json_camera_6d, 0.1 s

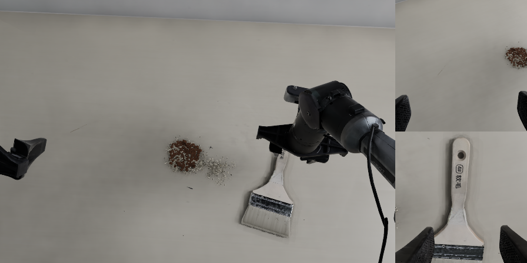R 194 44 790, 1 39 92, 97 21 -10, 59. L -284 3 591, 27 -22 94, 91 37 -18, 99. Camera 835, 0 -44 -90
{"right": {"position": [0.194, 0.044, 0.790], "rotation": [0.232, -0.896, 0.378, 0.973, 0.209, -0.102], "gripper": 0.059}, "left": {"position": [-0.284, 0.003, 0.591], "rotation": [0.305, -0.903, -0.301, 0.912, 0.368, -0.180], "gripper": 0.099}}

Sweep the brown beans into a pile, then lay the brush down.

{"right": {"position": [0.195, 0.035, 0.778], "rotation": [0.219, -0.928, 0.303, 0.975, 0.198, -0.100], "gripper": 0.060}, "left": {"position": [-0.284, 0.003, 0.591], "rotation": [0.306, -0.903, -0.300, 0.912, 0.369, -0.180], "gripper": 0.099}}
